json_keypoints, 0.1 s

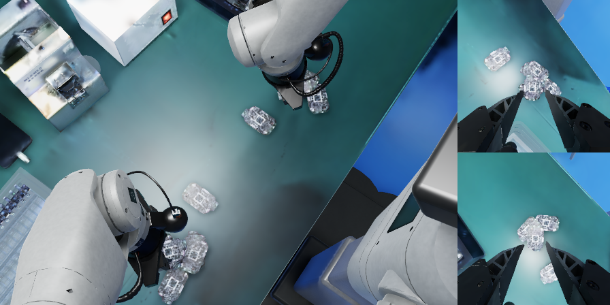R 292 -191 55, -11 -25 -96, -77 64 -8, 48. L 301 188 64, -22 -6 -97, -76 64 13, 47. Camera 161 199 947, 16 -23 -96, -82 -58 0
{"right": {"points": [304.8, -161.2, 171.0, 318.1, -212.5, 58.1, 266.1, -169.3, 52.7]}, "left": {"points": [327.8, 195.5, 180.4, 275.7, 209.7, 68.1, 326.6, 167.1, 59.1]}}

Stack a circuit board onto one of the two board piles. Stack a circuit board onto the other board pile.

{"right": {"points": [302.1, -159.7, 155.3, 315.0, -213.6, 43.6, 263.6, -170.4, 37.2]}, "left": {"points": [326.9, 197.5, 165.6, 274.7, 211.9, 53.3, 326.1, 168.9, 44.3]}}
